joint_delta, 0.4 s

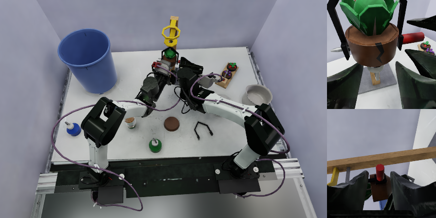R joints 40 94 63 15 51 104, 438 -83 265, 96 -22 -18, -17 5 -98, 41. L joints -40 111 61 59 -11 3, 456 -26 223, 87 -47 15, -47 -88 -3, 58. Camera -158 35 957, 47 -2 -88, -5 -100 0

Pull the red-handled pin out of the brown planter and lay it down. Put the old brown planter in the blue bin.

R500500500500500500459 L500500500500500500499
